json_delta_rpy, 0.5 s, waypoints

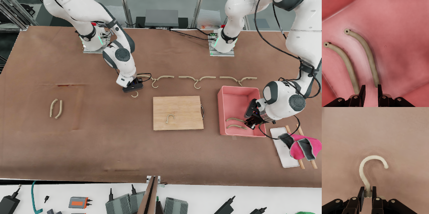R 404 -162 48, 0 -2 -100, 29 -96 2, 17. L 638 592 45, 0 0 -100, -85 53 0, 25. Camera 839 27 932, -32 0 -95, -1 100 0

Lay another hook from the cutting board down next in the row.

{"right": {"position": {"x": -55.9, "y": -90.9, "z": 11.1}, "rotation": {"roll": 0.6, "pitch": -0.1, "yaw": -4.4}, "grip": 0.00}, "left": {"position": {"x": 0.1, "y": -0.2, "z": 0.0}, "rotation": {"roll": -0.1, "pitch": 0.0, "yaw": 0.0}}}
